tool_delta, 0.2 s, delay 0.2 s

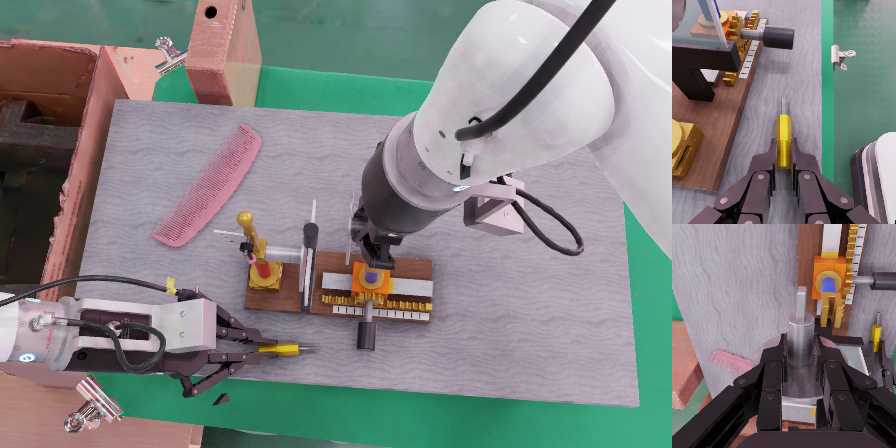R 29 659 233, -16 98 14, -8 13 -99, 20. L -84 807 129, 77 63 4, 5 0 -100, 11. Camera 990, 0 94 34, 100 0 0

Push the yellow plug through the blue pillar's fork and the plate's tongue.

R500500500500500500480 L519500485500500500489
